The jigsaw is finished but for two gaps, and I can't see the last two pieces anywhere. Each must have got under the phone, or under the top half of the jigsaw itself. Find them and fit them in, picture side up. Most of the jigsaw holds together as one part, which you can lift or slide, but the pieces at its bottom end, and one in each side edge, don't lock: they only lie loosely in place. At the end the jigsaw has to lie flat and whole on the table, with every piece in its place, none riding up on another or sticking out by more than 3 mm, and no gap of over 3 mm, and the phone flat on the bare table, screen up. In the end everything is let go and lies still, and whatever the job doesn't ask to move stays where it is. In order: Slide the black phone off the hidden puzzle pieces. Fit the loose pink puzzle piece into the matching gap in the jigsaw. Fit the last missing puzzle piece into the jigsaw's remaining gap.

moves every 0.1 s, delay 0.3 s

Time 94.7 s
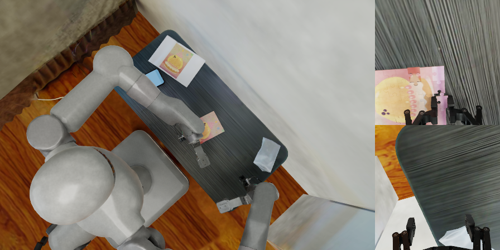C583 R557809224500600500453500588070e530718154 L500831277499600500411499454014e441738321

L501499501
hold
hold
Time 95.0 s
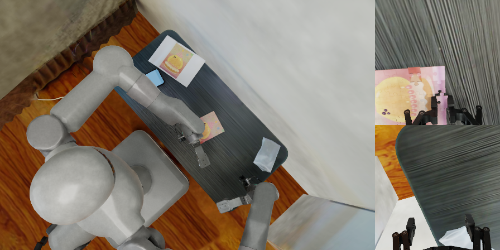C583 R557809224500600500453500588070e530718154 L500831277500600500411500454014e441738321

L501501500
L501502500
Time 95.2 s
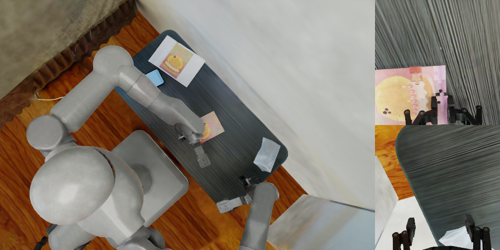C583 R557809224500600500453500588070e530718154 L501831277500600500411500454014e441738321

L500503500
L499503500
L499502500
hold
